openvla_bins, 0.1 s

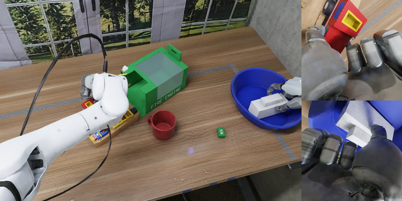R 468 5 990, -15 43 89, 25 89 -39, 41, tips -59 -137 235, -57 -191 236, -23 -143 136, -2 -144 133, 17 -151 126. L -187 12 964, -27 76 60, -65 -60 46, 51, tips -83 133 221, -85 198 222, -45 148 126, -24 150 123, -4 157 116. Camera 852, 0 -61 -79

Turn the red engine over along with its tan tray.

128 128 128 128 128 128 143 128 128 128 128 128 128 128 128 128 128 128 128 128 128 128 126 125 121 128 128 128 13 128 128 128 128 128 128 128 128 128 128 128 128 128 128 128
